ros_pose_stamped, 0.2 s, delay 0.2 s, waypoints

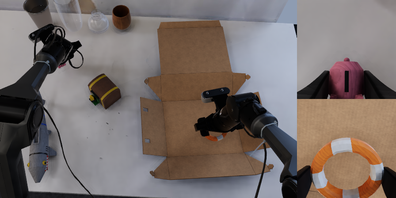R 298 -205 63, 10 4 -99, 26 -96 -1, 82. L 520 335 72, 39 33 -86, 63 -78 -1, 39. Camera -3 3 857, 44 1 -90, 5 -100 2
right_pose: {position: {x: 0.2982, y: -0.2055, z: 0.0626}, orientation: {x: -0.990, y: -0.132, z: -0.054, w: 0.014}}
right_gripper: {position: 0.0817}
left_pose: {position: {x: 0.5201, y: 0.3349, z: 0.0721}, orientation: {x: -0.909, y: -0.321, z: -0.249, w: 0.092}}
left_gripper: {position: 0.0394}

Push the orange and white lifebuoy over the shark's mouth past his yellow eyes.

right_pose: {position: {x: 0.2626, y: -0.1865, z: 0.0969}, orientation: {x: -0.973, y: -0.196, z: -0.108, w: 0.048}}
right_gripper: {position: 0.0694}
left_pose: {position: {x: 0.4983, y: 0.2841, z: 0.0912}, orientation: {x: -0.921, y: -0.292, z: -0.244, w: 0.086}}
left_gripper: {position: 0.0284}
